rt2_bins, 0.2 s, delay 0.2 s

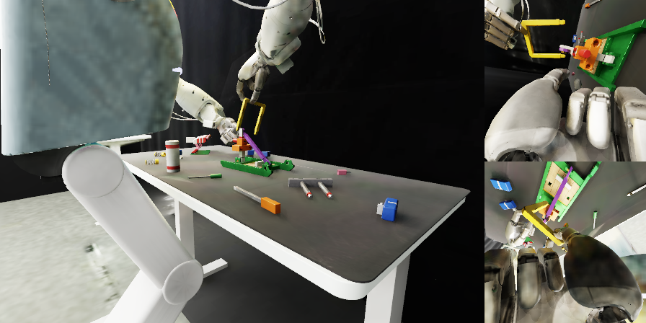R 442 -29 234, 15 19 -97, -12 -97 -21, 9, tips -33 -87 197, -29 -100 196, -18 -75 101, 2 -78 93, 20 -85 82. L 510 83 110, -40 -91 -10, 50 -13 -86, 19, tips -44 86 194, -43 113 194, -21 77 100, 0 79 94, 18 86 83. Camera -139 -683 200, 63 75 -19, 77 -64 0

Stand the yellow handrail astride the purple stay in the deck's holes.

0 129 128 125 113 111 145 255 128 128 128 128 128 128 128 128 128 128 128 128 128 128 128 128 128 128 128 128 128 197 128 128 128 128 128 128 128 128 128 128 128 128 128 128 128
